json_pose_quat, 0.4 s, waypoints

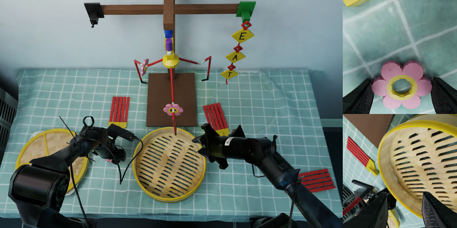R 241 -87 190, 30 56 -77, -72 -40 -57, 33. L 255 225 14, 0 0 -100, -44 -90 0, 56. Camera 0 -10 949, 41 1 -91, 0 -100 -1
{"right": {"position": [0.241, -0.087, 0.190], "rotation": [0.336, -0.838, 0.429, -0.007], "gripper": 0.033}, "left": {"position": [0.255, 0.225, 0.014], "rotation": [0.000, 0.974, -0.228, 0.000], "gripper": 0.056}}

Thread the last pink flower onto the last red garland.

{"right": {"position": [0.233, -0.037, 0.192], "rotation": [0.362, -0.893, 0.182, -0.196], "gripper": 0.026}, "left": {"rotation": [-0.001, 0.972, -0.235, -0.004], "gripper": 0.045}}
